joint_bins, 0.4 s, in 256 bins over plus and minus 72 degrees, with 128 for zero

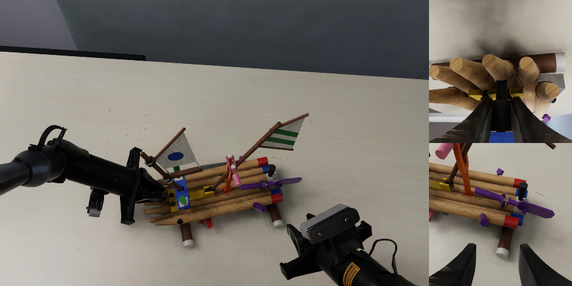R joints 33 53 -10 -69 -6 67, 214 -166 150, 71 42 -56, 51 -86 0, 35. L joints -9 99 -45 -69 55 -52, 284 123 71, 10 -72 -68, 99 14 -1, 16. Camera -8 -31 734, 55 6 -83, 10 -99 0

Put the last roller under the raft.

128 128 128 128 128 128 93 132 127 130 130 130 130 0
